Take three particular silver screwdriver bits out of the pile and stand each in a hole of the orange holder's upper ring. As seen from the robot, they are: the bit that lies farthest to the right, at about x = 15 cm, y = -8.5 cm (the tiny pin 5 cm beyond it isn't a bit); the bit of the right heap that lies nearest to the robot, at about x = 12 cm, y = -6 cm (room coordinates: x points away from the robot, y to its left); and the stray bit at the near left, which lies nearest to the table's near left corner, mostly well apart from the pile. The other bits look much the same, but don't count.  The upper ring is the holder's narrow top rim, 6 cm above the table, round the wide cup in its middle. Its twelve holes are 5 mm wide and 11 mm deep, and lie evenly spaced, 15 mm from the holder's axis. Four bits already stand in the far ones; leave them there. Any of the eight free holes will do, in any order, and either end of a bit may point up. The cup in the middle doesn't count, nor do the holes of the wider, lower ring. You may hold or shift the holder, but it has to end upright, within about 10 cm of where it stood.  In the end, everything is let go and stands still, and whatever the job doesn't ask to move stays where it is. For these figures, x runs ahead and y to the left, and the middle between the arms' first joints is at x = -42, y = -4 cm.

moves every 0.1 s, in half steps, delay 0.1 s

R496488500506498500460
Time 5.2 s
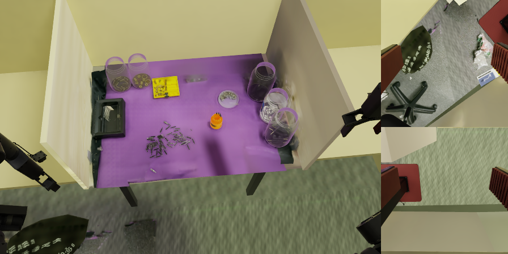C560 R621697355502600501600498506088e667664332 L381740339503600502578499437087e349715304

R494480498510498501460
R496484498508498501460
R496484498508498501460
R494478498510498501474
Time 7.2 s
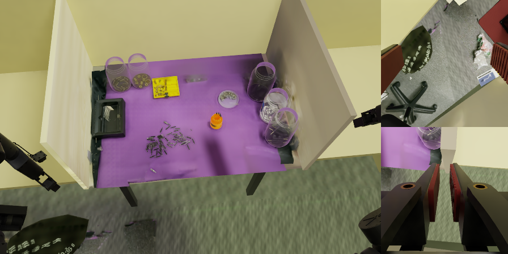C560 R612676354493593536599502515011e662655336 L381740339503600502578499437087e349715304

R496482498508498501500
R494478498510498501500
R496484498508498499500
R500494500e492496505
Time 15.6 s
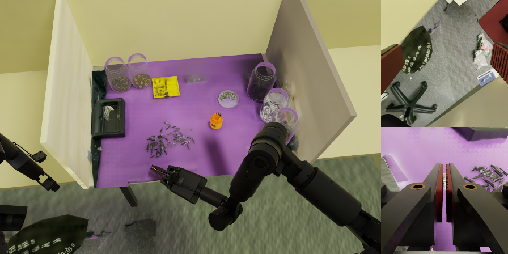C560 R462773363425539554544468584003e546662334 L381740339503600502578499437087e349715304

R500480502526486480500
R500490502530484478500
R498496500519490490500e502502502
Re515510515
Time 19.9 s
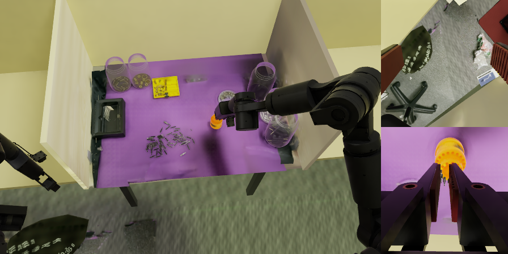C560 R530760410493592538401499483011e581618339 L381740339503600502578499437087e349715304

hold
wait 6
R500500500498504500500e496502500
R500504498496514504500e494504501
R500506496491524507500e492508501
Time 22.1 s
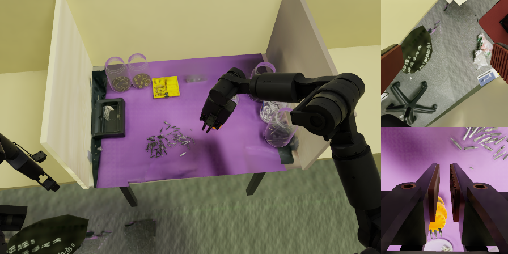C560 R514761398481598509414479547011e575625341 L381740339503600502578499437087e349715304

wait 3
R500504496496504500500e498504502
R501514490490512503500e498514506
R498526480481520506500e501526514
R494534471473530510500e502538520
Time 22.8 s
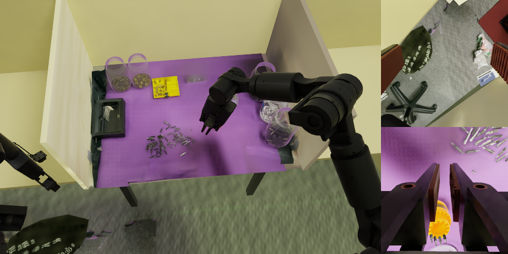C560 R513763396480598505417481553011e575627342 L381740339503600502578499437087e349715304

R487536467469534513500e504548522
R477534468464536517500e504554524
R468528469464538519500e504558522
R464520477466536519500e506556521
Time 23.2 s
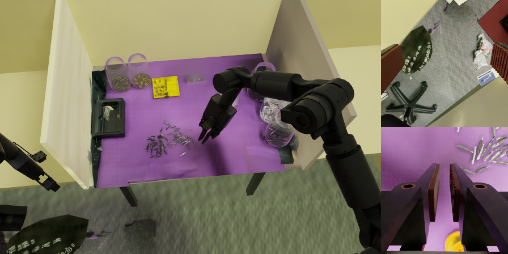C560 R508771388466593486438489578011e575638347 L381740339503600502578499437087e349715304

R461510483468530519500e508554519
R463502489474524518500e507548515
R470500494481518514500e505536510
R482500499489512509500e503522506
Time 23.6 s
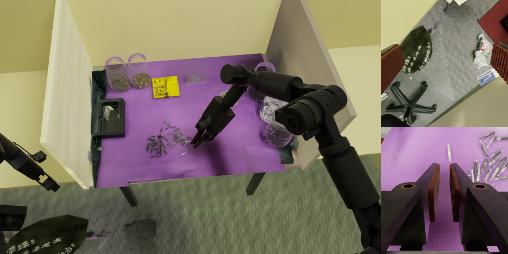C560 R502771386452585477453498588011e577646349 L381740339503600502578499437087e349715304

R494500500496504504500e502508502
hold
hold
hold
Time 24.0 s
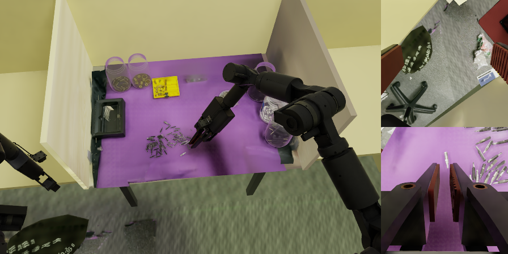C560 R500771385449583475456500590011e576650350 L381740339503600502578499437087e349715304

hold
R475518492e484516497
R430550472e457544490
R423558461e451550488
R460532475e473526492
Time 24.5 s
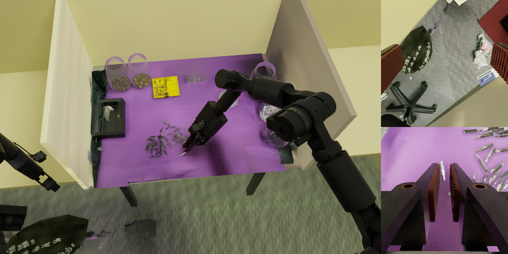C560 R490779381450583475456500590011e572654349 L381740339503600502578499437087e349715304

R491508493
hold
hold
hold
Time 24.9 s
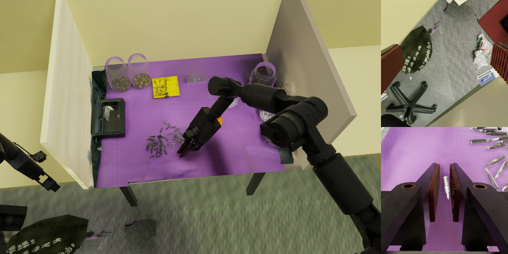C560 R489780380449583475456500590011e569657348 L381740339503600502578499437087e349715304

R498506500e498504500
R496514500e498512500
R496516498e498514500
R498508498e498506500
hold
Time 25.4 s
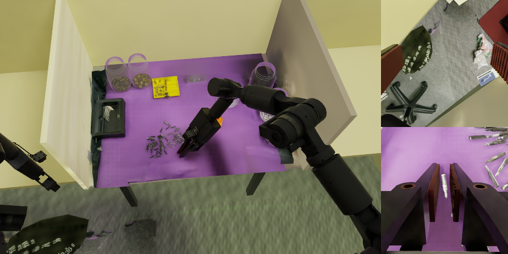C560 R488782380449583475456500590011e569658348 L381740339503600502578499437087e349715304

hold
hold
hold
R500500498500500500495
R498500498500500500495
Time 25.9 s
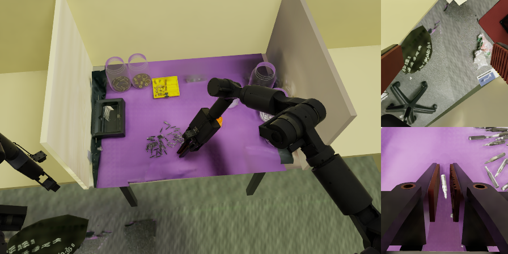C560 R488782381449583475456500590010e569658348 L381740339503600502578499437087e349715304

R498500500500500500495
hold
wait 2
R500498502500516500500
R500496502500532500500
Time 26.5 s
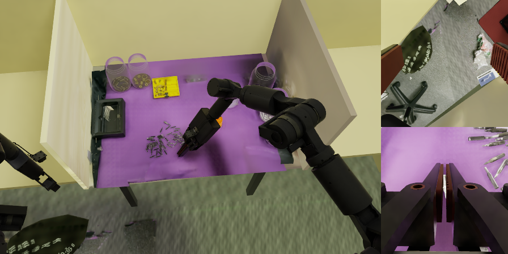C560 R487782381448582478461500592003e569655348 L381740339503600502578499437087e349715304

R502498500500538500500
R502498500500538500500
R502498502500536500500
R500498500500536500500
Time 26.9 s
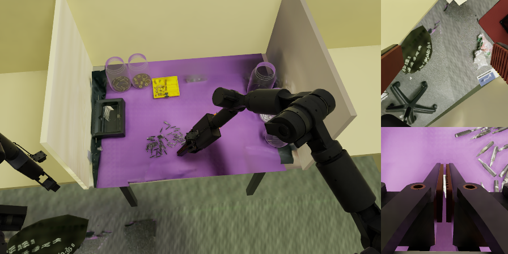C560 R488782381444583493488500599002e569645346 L381740339503600502578499437087e349715304

R500498500500538500500
R500498498500536500500
R500500498500536500500
R500500500500538500500
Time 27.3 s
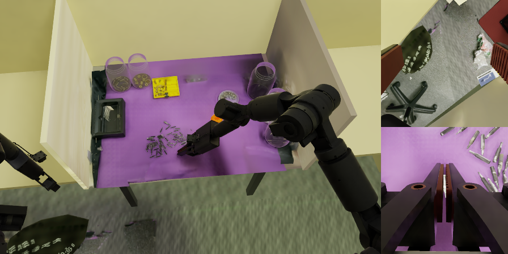C560 R488782382444582509516500599002e568638344 L381740339503600502578499437087e349715304

R500500500500536500500
R500498500500536500500
R500500498500538500500
R500500496500536498500
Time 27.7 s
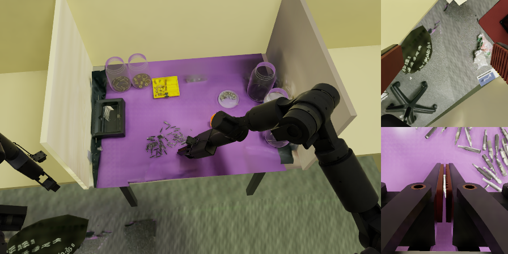C560 R488782383449582525544500590002e565635341 L381740339503600502578499437087e349715304

R500500498500536498500
R500500498500536500500
R500500498500536500500
R500500500500536500500
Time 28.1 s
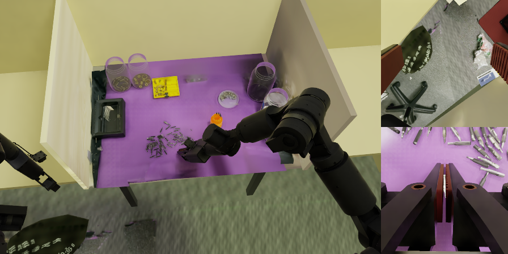C560 R488782383458583537567501574002e558633335 L381740339503600502578499437087e349715304

R500500500500536500500
R500500498500536498500
R500500498500536498500e484516495
R500502498500536500500e501524514
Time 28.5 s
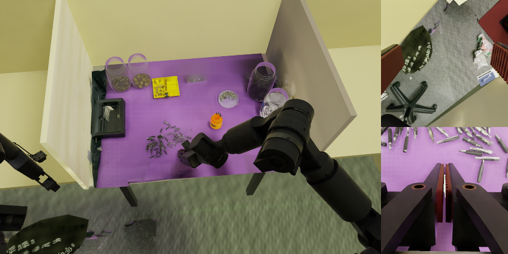C560 R488782383468583546583500556002e551633330 L381740339503600502578499437087e349715304

R500502498498522502512
R498500498500504500512
R500502500500500500509
hold
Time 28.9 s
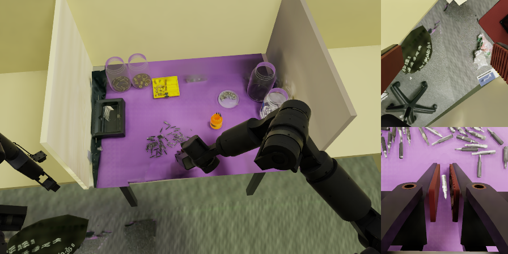C560 R488782382474583550589501545011e551636331 L381740339503600502578499437087e349715304

hold
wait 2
R502490494
R505480490
R507480485e521486512
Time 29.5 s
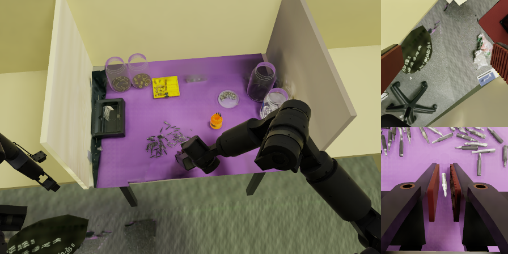C560 R489780381474583549589501545011e552635332 L381740339503600502578499437087e349715304

R510482481e525490516
R505488484
R505496488
R505494490
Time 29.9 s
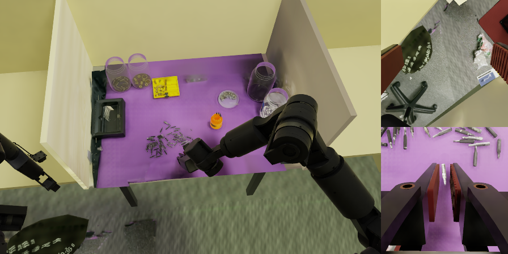C560 R490778378474583549589501545011e555633333 L381740339503600502578499437087e349715304

R505496488e515502513
R505496490e517506515
R503496492
R503496492
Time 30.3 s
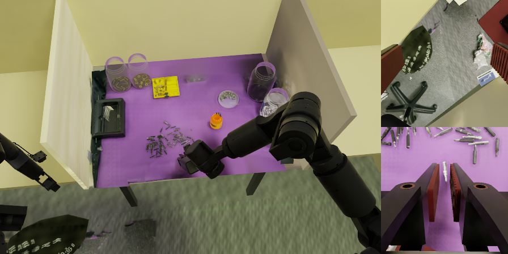C560 R491777376474583549589501545011e556632334 L381740339503600502578499437087e349715304

R503498492
R502498494
R504498494e509506511
R502498496e511506513
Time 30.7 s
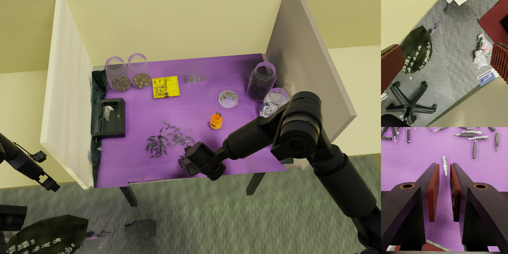C560 R492776375474583550589501545011e557632334 L381740339503600502578499437087e349715304

R502500496
R502500494
R502500494
R502500496
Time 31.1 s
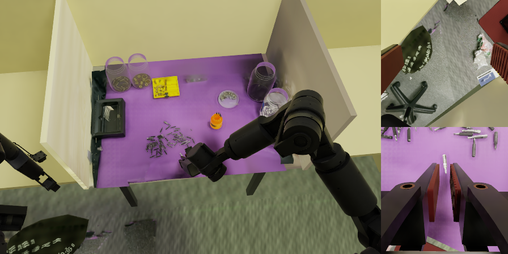C560 R493776374474583549589501545011e558632335 L381740339503600502578499437087e349715304

R502498496
R502498496
R500498496
R500500496
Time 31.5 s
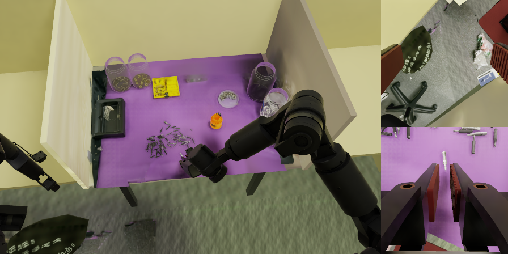C560 R493776373474583549589501545011e558632335 L381740339503600502578499437087e349715304

R502500494e505504506
R502498494
R500498496
hold
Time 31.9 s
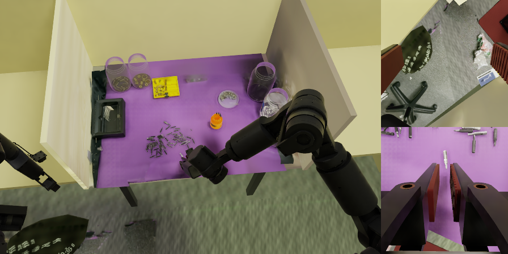C560 R493776372474583550589501545011e558632336 L381740339503600502578499437087e349715304

hold
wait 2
R506496495510494495500e477498482
R513482487535478485500e429494438
R504464480554462480500e400494403
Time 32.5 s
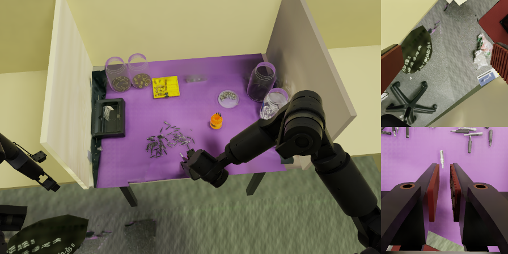C560 R495774372475578557587492549011e553631331 L381740339503600502578499437087e349715304

R492464479546462484500e419500415
R493482487521480492500e463500459
R498496496504494498500
hold
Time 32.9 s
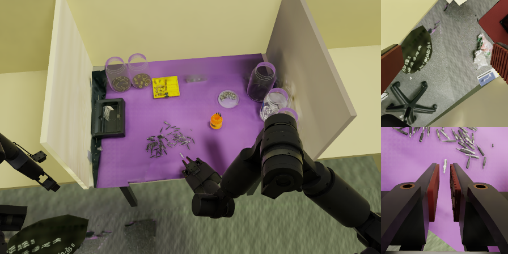C560 R494770368469568567577476560011e542631320 L381740339503600502578499437087e349715304

hold
hold
R502502504e501506506
R505508510506502504500e504526520
R511514517511502511500e507556539
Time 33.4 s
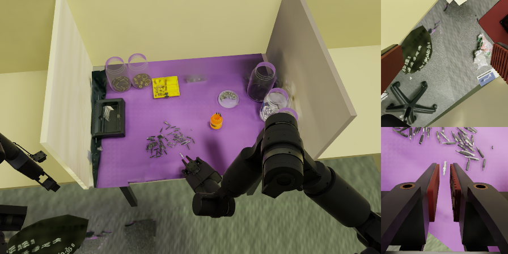C560 R494769371469565569578475558011e543635323 L381740339503600502578499437087e349715304

R511520515513500517500e514578553
R507520507512500525500e519594558
R504514496511502531500e526604554
R503508486509502533500e528604546
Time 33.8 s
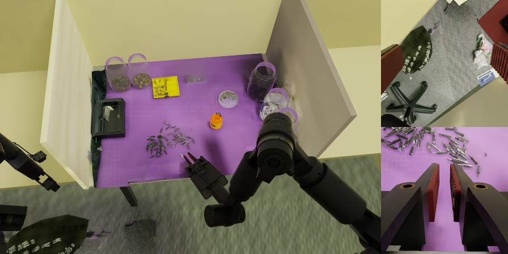C560 R495772373459551576582485555011e546650332 L381740339503600502578499437087e349715304

R506502480507502535500e529594537
R508498481504502528500e526576526
R507500485501502516500e519546516
R504502494500502506500e508520505
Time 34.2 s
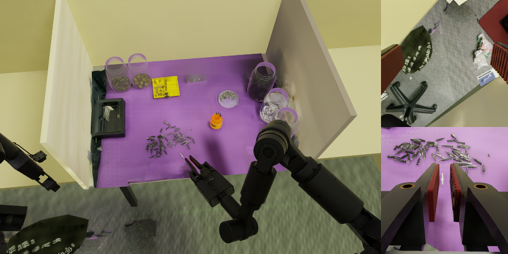C560 R497771370451540578585500553011e551665338 L381740339503600502578499437087e349715304

hold
hold
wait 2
R491512511e500508500
R473538534e502524500
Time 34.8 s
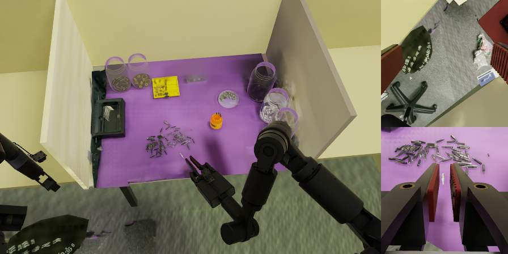C560 R496772370451539578585501553011e552668339 L381740339503600502578499437087e349715304

R463556555e502536498
R472546548e502530498
R488520523e500514498
R498504504
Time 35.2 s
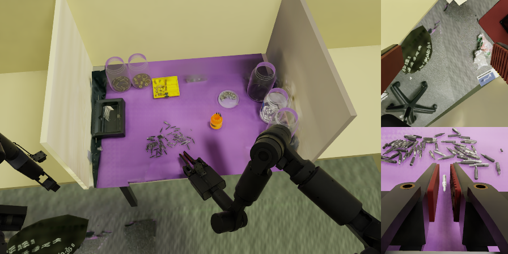C560 R490780379451539578585501552011e552672339 L381740339503600502578499437087e349715304

hold
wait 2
R498504502e500504500
R495512508e500510500
R495514508e500512498
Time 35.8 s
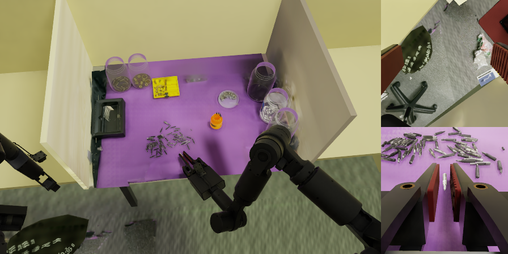C560 R490781380451539578585501552011e552673339 L381740339503600502578499437087e349715304

R498508504e500508500
hold
hold
hold
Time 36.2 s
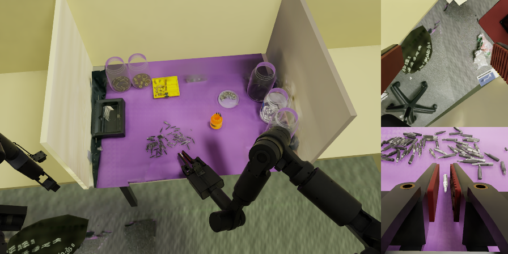C560 R489781380451538578585500553011e552674339 L381740339503600502578499437087e349715304

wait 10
R502504498500500500495
R502502498500500500495
R500502500498500500495
hold
hold
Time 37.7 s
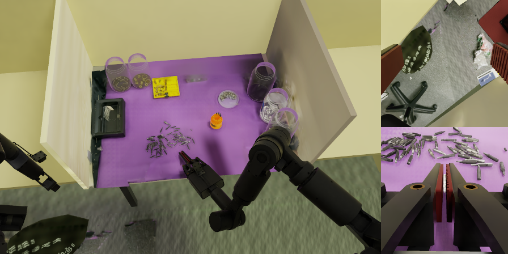C560 R489781381451538578585500553003e552674339 L381740339503600502578499437087e349715304

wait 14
R502492498
R502484498
R500476498509494487500
R500470500518486475500
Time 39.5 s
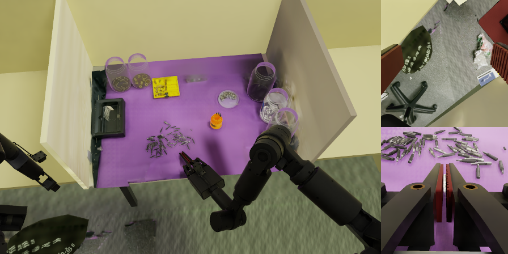C560 R490780380452539578584496554003e552671339 L381740339503600502578499437087e349715304

R498480500511492485500e494480498
R500480502511492483500e498480498
R500474500516488475500
R498480502509492485500
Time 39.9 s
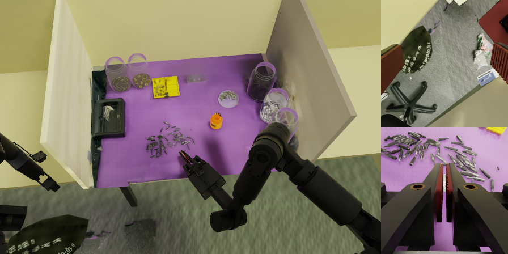C560 R490775380451539578577476560003e549666337 L381740339503600502578499437087e349715304

R498480500509490485500
R500474500516486473500e498474498
R500468502520486472500e502472500
R500468502518486473500
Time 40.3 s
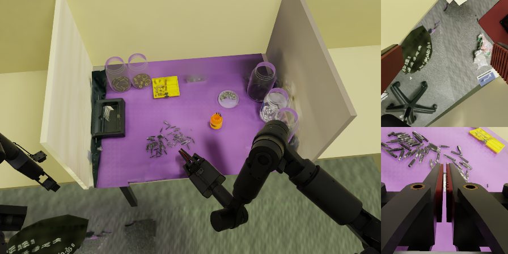C560 R490771380451539578565457563003e548661335 L381740339503600502578499437087e349715304

R500480500509492485500
R498480500511492485500e507486507
R500474500518486473500e509482507
R500482502509494487500
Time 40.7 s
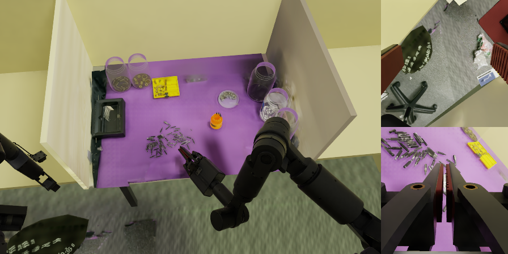C560 R490766379451539578550440562003e547656334 L381740339503600502578499437087e349715304

R500480502509494485500
R500474500516486473500
R498478502511490485500e515488511
R498490502511490483500e519504518
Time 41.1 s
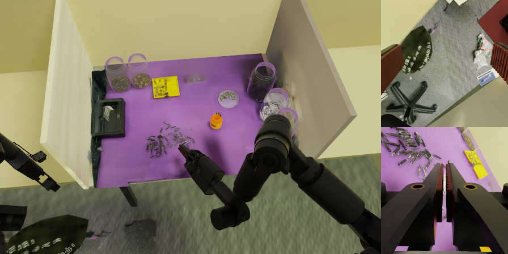C560 R489762380451539578537429559003e546651333 L381740339503600502578499437087e349715304

R502500502518488471500
R500498500511492483500
Re506502504
Re509504509
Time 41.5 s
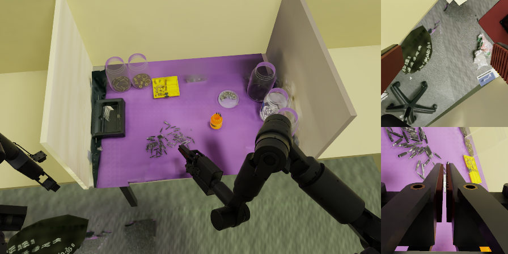C560 R490762380451539578525420555003e547651333 L381740339503600502578499437087e349715304

hold
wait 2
R498500502e500500500
R492502503500496496500e500496500
R484506505503490492500e502490500
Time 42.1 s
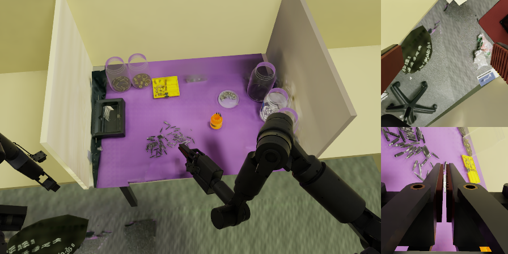C560 R489763379450540577523421556003e548651334 L381740339503600502578499437087e349715304

R475508510503484488500e504488500
R469510511503480484500e506480499
R465508515503476482500e506476499
R465508515506472480500e506472497
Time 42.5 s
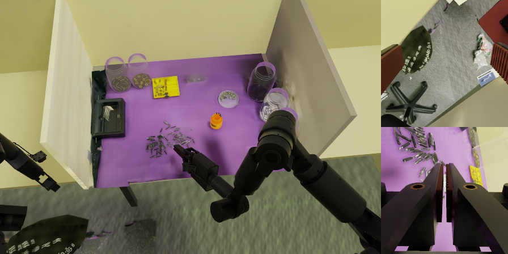C560 R483766381444545570505418557003e548647334 L381740339503600502578499437087e349715304

R466508517508470477500e506472497
R470510518508468471500e508468497
R478510520511464469500e510464495
R488508523513462467500e511464493
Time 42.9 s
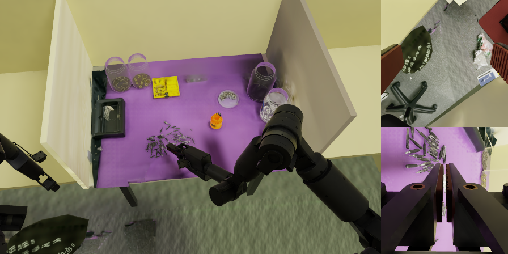C560 R476768384438553558474416548003e550641333 L381740339503600502578499437087e349715304

R500510524513462463500e511462493
R514508529513462459500e513460491
R529504533514462457500e513460489
R545502536514462457500e513460489
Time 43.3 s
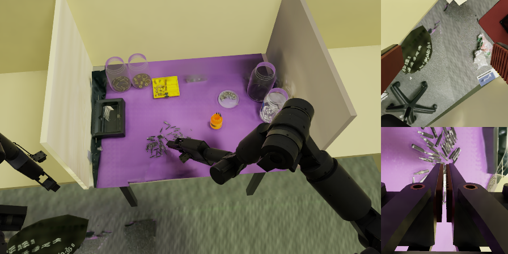C560 R479771388441567545437427526003e552633331 L381740339503600502578499437087e349715304

R559498541514462457500e513464489
R575494542514466455500e513464487
R586488547514468453500e513464487
R592482548510472457500e513468487
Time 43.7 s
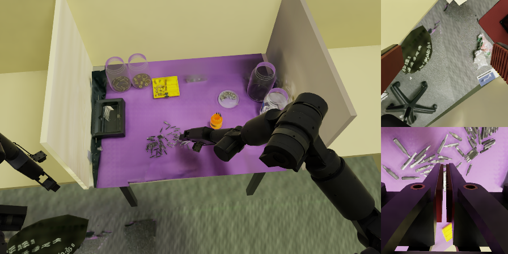C560 R495771396455581538412452498003e555626329 L381740339503600502578499437087e349715304

R597476546509474459500e511470487
R601472544509476459500e509472485
R597468542507482462500e507476485
R589468538505488468500e507478489
